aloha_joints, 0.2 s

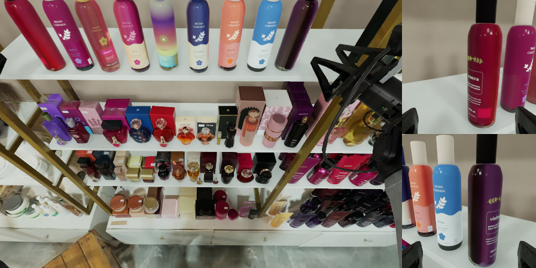R joints -23 81 83 14 -58 14, 403 -268 398, 80 58 15, 58 -81 1, 76. L joints 41 95 93 23 67 -22, 416 408 390, 88 -46 15, -47 -88 4, 80. Camera 43 -21 616, 62 0 -78, 1 -100 0
[0.714, 1.654, 1.630, 0.402, 1.174, -0.388, 0.81, -0.407, 1.414, 1.453, 0.248, -1.010, 0.240, 0.77]

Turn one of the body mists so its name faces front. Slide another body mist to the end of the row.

[0.714, 1.655, 1.645, 0.405, 1.179, -0.393, 0.80, -0.403, 1.413, 1.450, 0.248, -1.010, 0.246, 0.77]
